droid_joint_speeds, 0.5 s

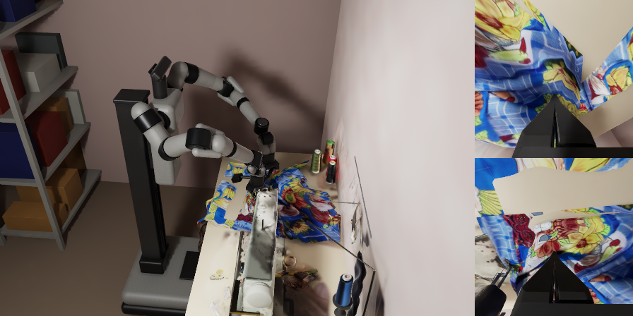R joints 49 157 61 -117 10 -23 -46, 403 -128 59, 0 0 -100, 25 97 0, 0. L joints -56 30 -70 -91 -32 -6 -73, 445 32 66, 1 0 -100, -50 86 0, 0. Camera 472 -1535 1235, -9 82 -56, 99 11 0

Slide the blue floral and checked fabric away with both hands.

[0.03, 0.09, 0.00, 0.17, 0.03, -0.08, 0.02, 1.00, 0.01, -0.07, 0.06, 0.14, -0.01, -0.09, -0.01, 1.00]
